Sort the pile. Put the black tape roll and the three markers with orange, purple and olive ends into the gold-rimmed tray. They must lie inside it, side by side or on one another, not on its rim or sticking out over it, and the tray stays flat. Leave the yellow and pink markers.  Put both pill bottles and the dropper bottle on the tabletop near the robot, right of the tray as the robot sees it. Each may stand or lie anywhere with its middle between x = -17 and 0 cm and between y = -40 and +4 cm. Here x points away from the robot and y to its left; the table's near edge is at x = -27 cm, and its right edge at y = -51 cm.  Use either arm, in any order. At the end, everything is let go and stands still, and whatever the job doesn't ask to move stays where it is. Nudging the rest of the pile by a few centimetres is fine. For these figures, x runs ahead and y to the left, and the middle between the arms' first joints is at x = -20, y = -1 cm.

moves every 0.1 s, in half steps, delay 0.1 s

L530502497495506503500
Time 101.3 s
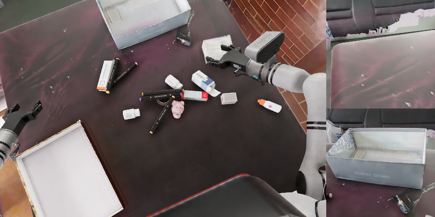C574 R538660343445557561576504565064e580623241 L388663301489560580599499515065e436619200

L559506494489512503500
L550508496491510501500
L544508494491508501494
L559508492489510503494e500502481
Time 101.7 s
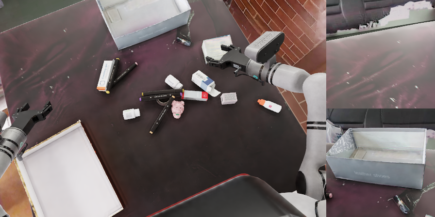C574 R538660343445557561576504565064e580623241 L397663300493564576600501508063e438620200

L578510494487514502495e497502478
L537506489491508503500
L535504491492508506500
L556506491488512504500
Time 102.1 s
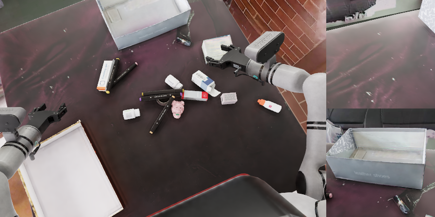C574 R538660343445557561576504565064e580623241 L409664299497570572600504501059e438620197

L576510494487516502500e491498495
L546504496493508502500e479494489
L536502493492508504493
L549506491488512504493
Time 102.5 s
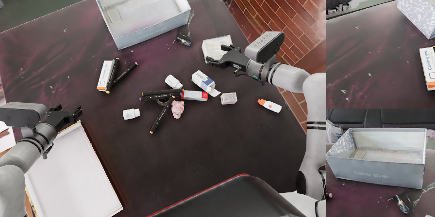C574 R538660343445557561576504565064e580623241 L421666298502575566600504493056e437620197

L573504495486516504495
L547502499492510504500e482492503
L547502499492510504500e476490503
L551502494490512505500
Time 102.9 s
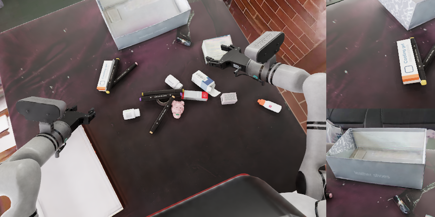C574 R538660343445557561576504565064e580623241 L433667297506580560599505484052e437619199

L569502496488514504500
L545502498493508502500
L549500499493510502492e484488518
L561504495490512505492e478484528
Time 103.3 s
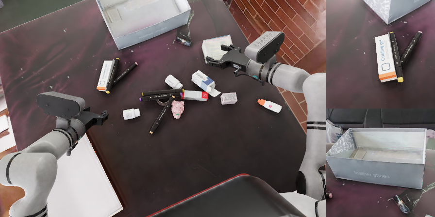C574 R538660343445557561576504565064e580623241 L444668296509584554597505477049e436618203

L571502496490518505495
L540500499492510504500
L544502500492508504500
L560506497489512503500e496484543
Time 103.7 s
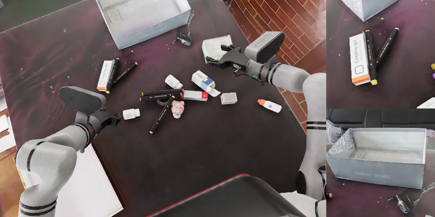C574 R538660343445557561576504565064e580623241 L455668295510588547595506469044e434616210

L578504494487516502500e496478551
L540500499492510504500
L543502498492510504492
L561506493489512503492
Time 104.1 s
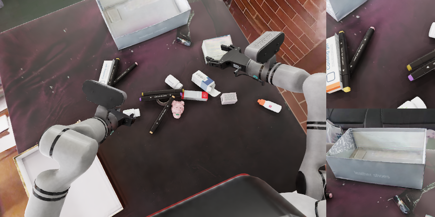C574 R538660343445557561576504565064e580623241 L466670294512591539592505461042e435612218

L580504495489516503495e513474557
L549502498493510502500e495472540
L540504501494512504500
L542512499490510505500
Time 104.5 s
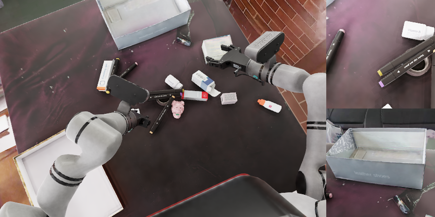C574 R538660343445557561576504565064e580623241 L477671293513594532588504453037e438609226

L559512494489512501500
L548510495494510500500e511474535
L530506497496506501500e497472528
L516504503
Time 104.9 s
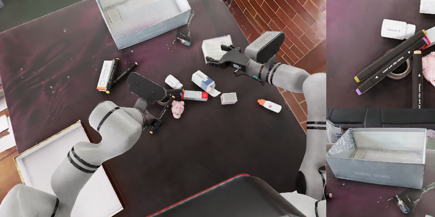C574 R538660343445557561576504565064e580623241 L488673292515596525585501447037e442606232

L514508503497502501500
L520510498
L520508498497504501500e498480518
L517508499e493476521
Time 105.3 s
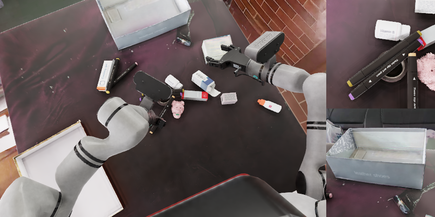C574 R538660343445557561576504565064e580623241 L491675291515596523584500446037e443604235

L509504505
L508504501499502502500
L511506499
L509504499e497486509
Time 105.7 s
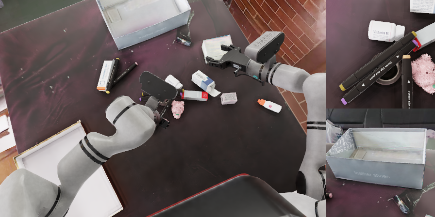C574 R538660343445557561576504565064e580623241 L493676292514596523584501445037e443601237

L504502499e493488508
L497498503
L497498503
hold
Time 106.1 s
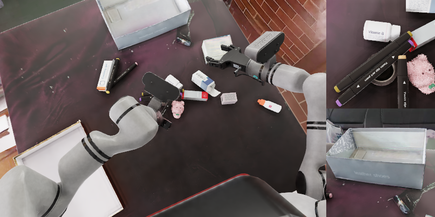C574 R538660343445557561576504565064e580623241 L493676291514596522583501445037e443600238

hold
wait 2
L503512511
L505526523
L512534521
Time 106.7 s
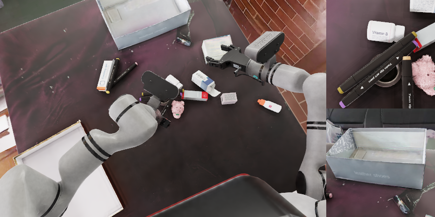C574 R538660343445557561576504565064e580623241 L493679294513597523584502445037e444599239

L516534516
L512528508e511488512
L509522505e504484514
L503508505500500500463
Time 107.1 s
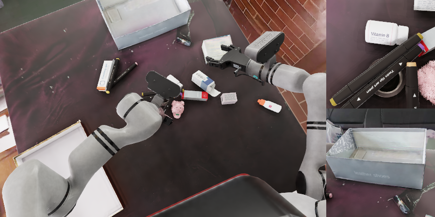C574 R538660343445557561576504565064e580623241 L495685296514596523583501445037e447599240

L499502502500500500463
L500502500498500499477
L498502499500500500487
L500500500500500500487e493488508
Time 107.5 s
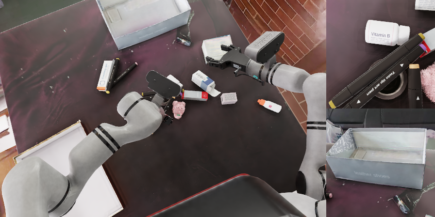C574 R538660343445557561576504565064e580623241 L495685297514596522584501445014e447597241

L500500500500500500487e493486508
L496478499
L497460497
L495434496
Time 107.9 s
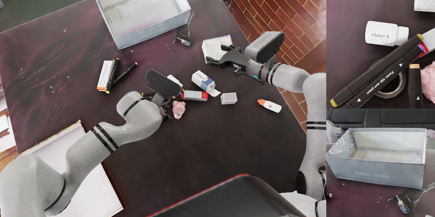C574 R538660343445557561576504565064e580623241 L495681296514596522584501445015e445595242

L494418494
L495448496
L496486499
L499502496
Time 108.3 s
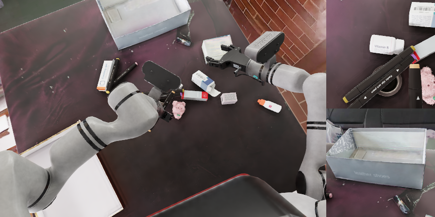C574 R538660343445557561576504565064e580623241 L494671296514596523584501445015e442591244

L501502496
L501502496
L501500496
hold
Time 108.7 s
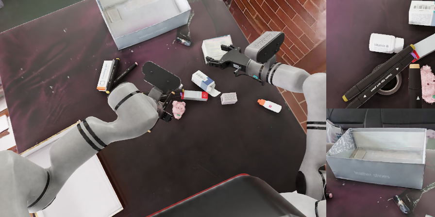C574 R538660343445557561576504565064e580623241 L494671295514596522584501445015e442591244

hold
hold
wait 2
R480504485499490491500 L477500480
R460510470499482485500 L456500460497498501490
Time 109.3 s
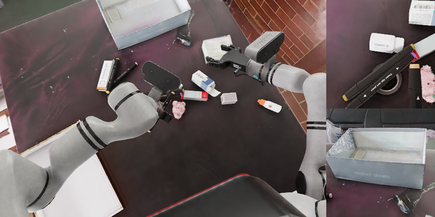C574 R538660342445558560575503566064e580623241 L494670294515596523583500444015e440591243

R464506475499486489500 L453506470497496503490
R471506480499488489500e532492506 L453504471497494501490
R464508475498484487500e540488513 L448502459497494501490
R470508475499482483500 L436504451494494504490
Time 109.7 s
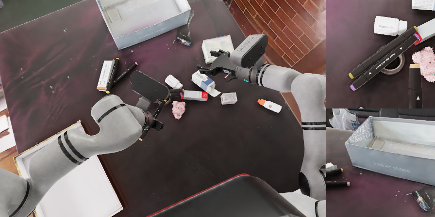C574 R528662336443564552566498575064e582622243 L484671286513597521585500447015e432592238

R484506486500490487500 L456502468497496503490
R472504482499488489500 L458502469497494501490
R466508476498484487500e521490524 L449502458496494501490
R457506471499482485500e524488529 L436504451494494504490
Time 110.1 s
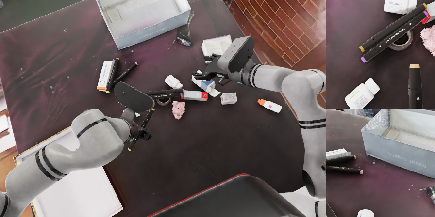C574 R522664331444570545558494581064e584621246 L475671279512597519586500450015e424592232

R481502487502488488500 L456504468497496503490
R479504487501488490494 L458502467497496501490e476508465
R468508477498484487494 L451502458496494501490
R459508472499482485500e498492537 L438504452495492503490
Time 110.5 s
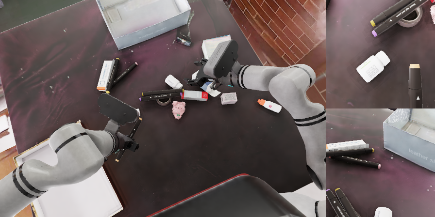C574 R517666327447575540549489586059e586620251 L466671271510598517588500452015e417592225

R472502482501488490500e505490529 L458502469497494503490
R478502484502488488500 L458500467497494503490
R471506480499486485500 L453498459497496501490
R457506471499482485500 L438502452495494503490
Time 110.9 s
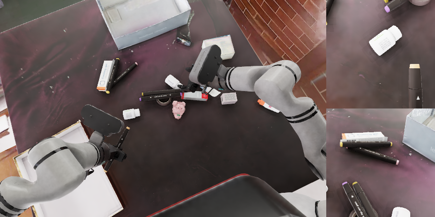C574 R511667322451580534539485591058e585618256 L457671263507599515589500455015e411591217

R470504482499488491500 L458502469496494501490
R470506482499488491500e491488533 L460500468497494501490
R466508476498484487500e486484542 L453500459497496501490
R462506475499480483500 L439502450495494503490
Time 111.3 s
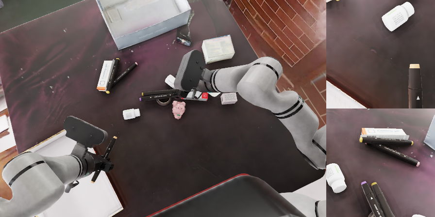C574 R503668317454584528528484595058e580617263 L447671255506599513590500457015e406589208

R477504486501490490500 L458500469497494503490e489496458
R472504482501488492500 L458502467497494503490e491498457
R467508474498484487500e469484536 L454504459496494501490
R456506468499482485500e460478544 L441504449495492503490
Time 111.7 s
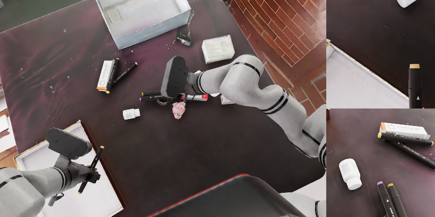C574 R498670313459588523518483597058e575615269 L438671248504599510592500460015e403587199

R472502482499488489500 L460502468
R472504484499488489494 L465522472497496501490
R465510473499484485494 L465542472497496501490
R453508465498480487500 L458550463495492503490
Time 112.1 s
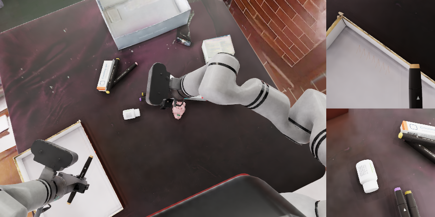C574 R491671308466592519506482598053e567611276 L430675242503600509593501463014e402585190

R454506468497480484500e443468532 L478546478
R458506469497482484500e443464532 L492540491
R462502475500484487500 L503534499
R472504482501488492500 L503524499
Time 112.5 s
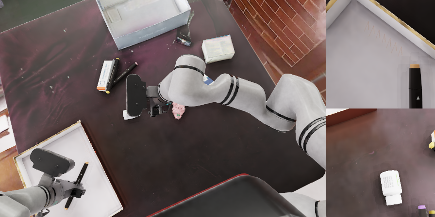C574 R483673303474595514492484598053e556606280 L427683239502600508593501464014e403588187

R477504482497492495500 L503514499500500500517
R482504485499494496500e478478514 L501506498500500500517
R482502485499494497500e482478515 L501504498498500499514
R485500493501496498500
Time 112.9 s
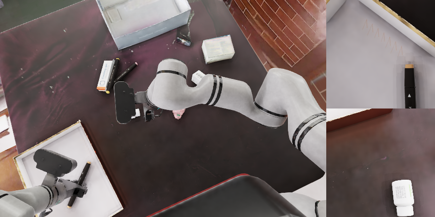C574 R479674299476597511486485598053e550603282 L427685239502600508593501464030e404589187

R489500496501498496500
R486502491
R487502489499496497500
R491502491e492480512
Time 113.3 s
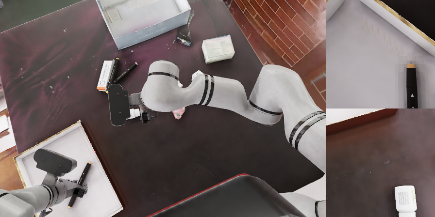C574 R477674298478597511485485598053e547600283 L427685239502600507593501464030e404589187

R493500496e497482514 Le504508495
R498498506 Le504508495
R501498504
hold
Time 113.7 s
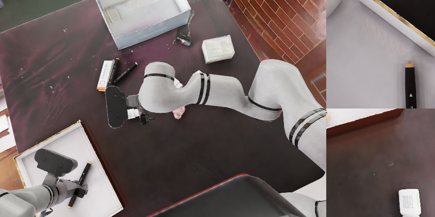C574 R476674297478597511484486598053e546598283 L428685239502600507593500464030e404590187

hold
R482514503 L497496501
R462528500 L498492499
R455540496 L500488500
R456542492 L500486500
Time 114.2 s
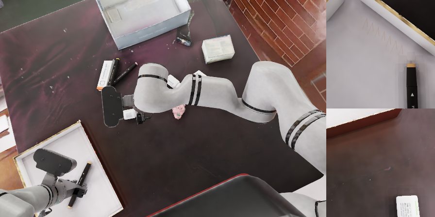C574 R471679298478597511484485598053e541598282 L427684239502600507594500465030e404590187

R472536495e470488490 L500484500
R483530494e480488497 L501480503
R492516499500498500460 L501478503
R497506501500498500460 L499478502
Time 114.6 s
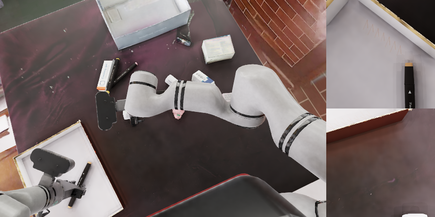C574 R468685299479597511484485598041e537596280 L427681238502600507594500465030e403588186

R497502495500498500460 L500476500
R499502496500500500469 L499472502
R499502496500500500469 L499470502
R499502496500500500469e499486510 L499470502
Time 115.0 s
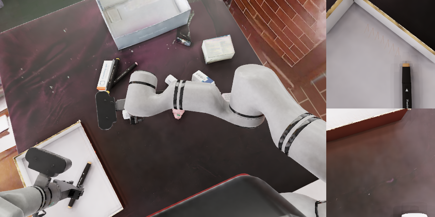C574 R467685298478597511484485597031e536596280 L427676239502600507594500465030e402585186

R501490496e503480518 L500468500504512501500
R501478496 L499466502508526503500
R502458501 L498464499508528503500
R506444502 L498464499506528502500
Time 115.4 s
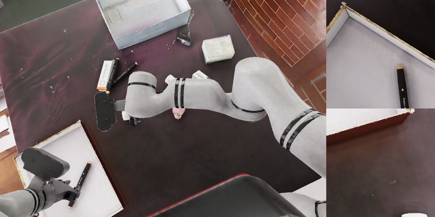C574 R468681297478597511483486598031e537593283 L427669239502599511587503452030e400580185

R505434504 L498462499506528502500
R507432504 L498460499508528503500
R504458506 L498476499506516502500
R503486505 L499492497
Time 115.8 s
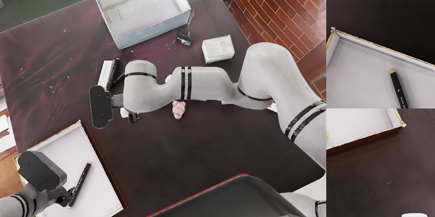C574 R468670297478597511483485597031e539589286 L427663239503599514578507437030e399574182

R503500503
hold
hold
R515500480 L518504523503508499500
R527500458498500499490 L535508546505516497500
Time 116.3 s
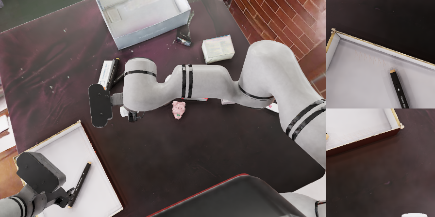C574 R469669295478597511484485598031e540589287 L428663240503599515577507436030e399574184

R534502448494496498490 L547512562508520494506
R535500453494498498490 L547512562508520494506
R537500451494498498490 L545510559508518496500
R535502451494496498490 L547510562508520496505
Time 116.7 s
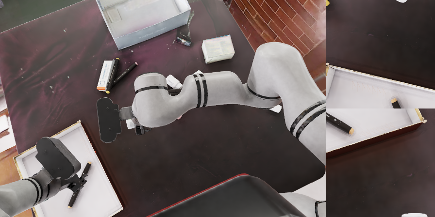C574 R476669284479597506482490598031e545592288 L436665252509598519568508427036e400580193

R535502451494498498490 L547512562508520496505
R534502450494498498490 L547510560508520496500
R534500450494498498490 L548510558508520496505
R536500449494498498490 L547510560508520494500
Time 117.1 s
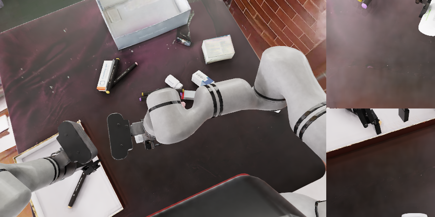C574 R482669273480598502480494598031e549595287 L445667264514596522557511419041e403585203

R534502448494496498490 L547510560508520494500
R534502448494498498490 L550512559508518496500e527528545
R534500448494498498490 L551512557506518496500e531528546
R533500446492496497490 L551510557506520494500
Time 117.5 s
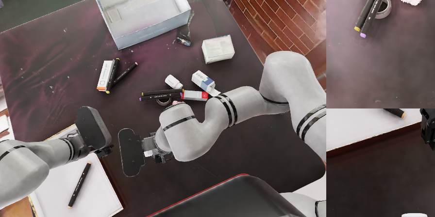C574 R490670262481598497478498598031e552598286 L453670276520595525546514412044e407589212

R531508445492496499490 L550508559508518494508
R531514445492498499490 L552508559508518494508
R530516447494498498490e511512493 L551510557508520496505
R520530460496498499490e511510493 L551510557506520496505
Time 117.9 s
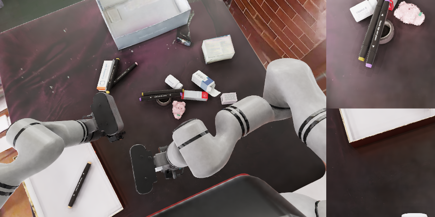C574 R497672252483598493477503597031e555601285 L462672288526593528534518408051e414592221

R511544472496498501490 L553510556506520496500
R509548480496500501490 L553510556506518494500
R504540487 L552508553506518494500
R499528496 L545506549506514496500
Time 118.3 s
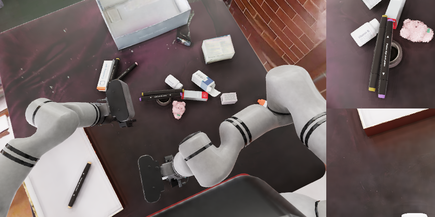C574 R499681247483598490475506597031e558604283 L470675299532591527522521405055e421593229

R496520499 L541504541506514496500
R497516497 L535504533505512497500
R497512497 L525502521503506497500
R499506497498500499517e496492507 L522502516501504498505
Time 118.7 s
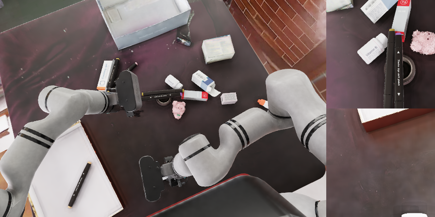C574 R499684247483598490475506597031e558604282 L476675306536589528515524404055e428593235

R499502497500500500517e495488509 L518504516501504498505
R499500502500498500514 L520500515
L517500512501504498500
L515500513
